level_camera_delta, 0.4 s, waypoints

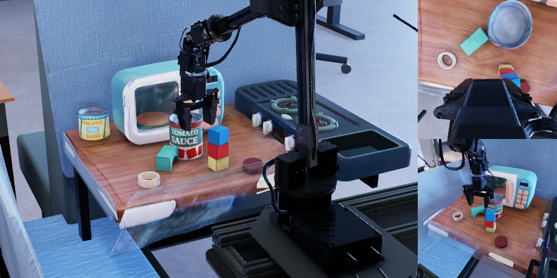R -23 527 1283, -1 100 0, 80 0 60, 48. Camera 638, 0 40 91, 100 0 0

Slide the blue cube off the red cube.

R541497518500477501500
